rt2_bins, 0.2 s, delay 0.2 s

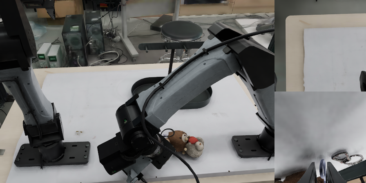R -2 19 21, 51 -23 -82, 69 68 24, 14. L 276 361 303, 46 1 -89, 1 -100 -1, 98. Camera -392 93 557, 77 -4 -64, -5 -100 0

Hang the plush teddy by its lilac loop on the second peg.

0 128 128 128 127 129 130 220 128 128 128 128 128 128 0
